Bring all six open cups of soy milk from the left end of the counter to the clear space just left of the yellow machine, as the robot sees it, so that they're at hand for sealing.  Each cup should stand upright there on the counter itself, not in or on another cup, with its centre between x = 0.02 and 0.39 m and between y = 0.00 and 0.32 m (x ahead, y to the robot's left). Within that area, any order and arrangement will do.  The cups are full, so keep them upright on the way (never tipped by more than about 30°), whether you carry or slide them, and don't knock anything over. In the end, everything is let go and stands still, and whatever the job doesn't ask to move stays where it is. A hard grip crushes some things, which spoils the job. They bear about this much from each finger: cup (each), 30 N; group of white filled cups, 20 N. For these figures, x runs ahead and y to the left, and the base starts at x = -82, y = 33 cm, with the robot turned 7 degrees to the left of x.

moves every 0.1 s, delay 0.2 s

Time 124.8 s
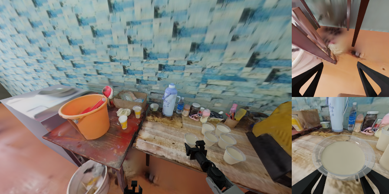C529 R583649339495525597600500505069e613646182 L474743307491561579599514501089e459653173 E500529

R514496484
R516491486
R524489484503501500500
R525492483e503486478
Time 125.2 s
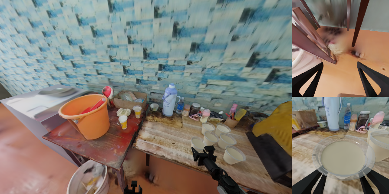C529 R591650331497526597600500503069e616640172 L474743307491561579599514501089e459653173 E500529

R521495484
R523494485
R523497489
R520499492
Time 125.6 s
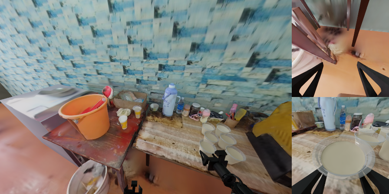C529 R602649325498525597600500502069e619635164 L474743307491561579599514501089e459653173 E500529

R515499496
R511500499
R507500501e494502499
R506500502e493503500
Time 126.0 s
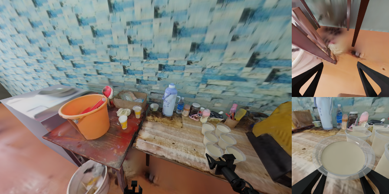C529 R610651321498525597600500502069e620632160 L474743307491561579599514501089e459653173 E500529

R506498502
R503498502
R501499502
R501501502
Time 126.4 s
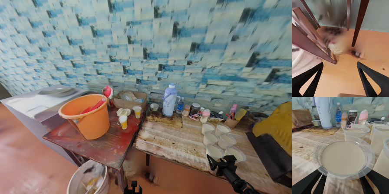C529 R612654321498525597600500502069e619632160 L474743307491561579599514501089e459653173 E500529

R500502502
hold
R498498501e493503500
R498498500e493503499
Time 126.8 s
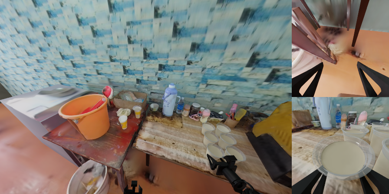C529 R613654322498524597600500502069e619633160 L474743307491561579599514501089e459653173 E500529

R498498500
R498499500
R498499500
hold
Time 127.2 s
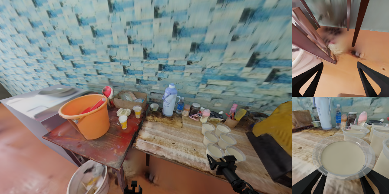C529 R612654322498523597600499502069e618633160 L474743307491561579599514501089e459653173 E500529

hold
hold
hold
R500498500500500500521
R500498500500500500521
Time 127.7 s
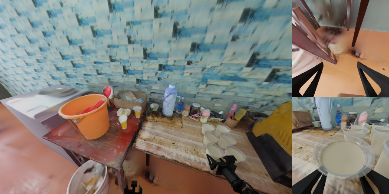C529 R612654322498523597600500503069e617634160 L474743307491561579599514501089e459653173 E500529

R501499500500501500514
hold
hold
hold
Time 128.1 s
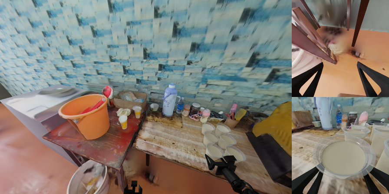C529 R612654322497523597600500503088e617634160 L474743307491561579599514501089e459653173 E500529

hold
R501499491
R501499482
R501500474
R500500470
R499497471e481489471
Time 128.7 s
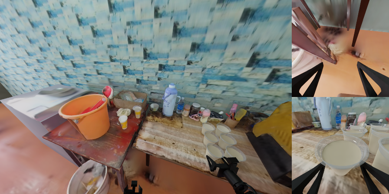C529 R613653318498522597600500502088e616632157 L474743307491561579599514501089e459653173 E500529

R499494472e476491472
R500492473
R499488474
R500485476e477490477
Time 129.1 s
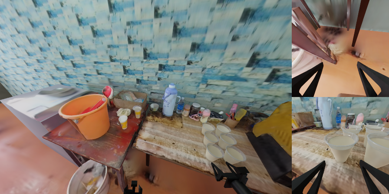C529 R613651308498522597600500502088e610628147 L474743307491561579599514501089e459653173 E500529

R499482478e469495480
R500482480
R499480483
R500489489e481498492
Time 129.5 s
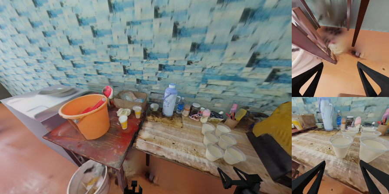C529 R613645300498522598600500502088e602625139 L474743307491561579599514501089e459653173 E500529

R499496496e482504498
hold
hold
hold
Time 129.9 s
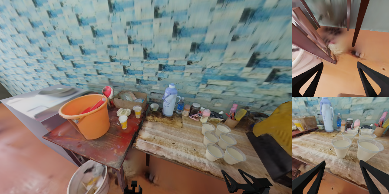C529 R613640296498522598600500502088e596624135 L474743307491561579599514501089e459653173 E500529

hold
hold
hold
hold
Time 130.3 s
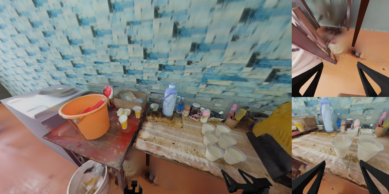C529 R613640296498522598600500502088e596624136 L474743307491561579599514501089e459653173 E500529

hold
hold
hold
hold
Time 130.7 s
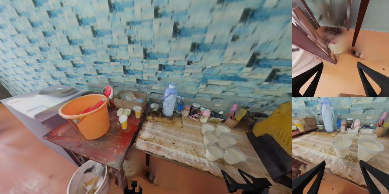C529 R613640296498522598600500502088e596624136 L474743307491561579599514501089e459653173 E500529

hold
hold
hold
hold
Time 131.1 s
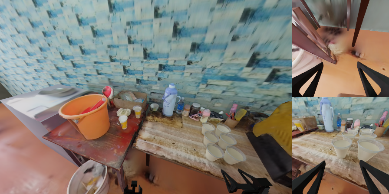C529 R613640296498522598600500502088e596624136 L474743307491561579599514501089e459653173 E500529

done
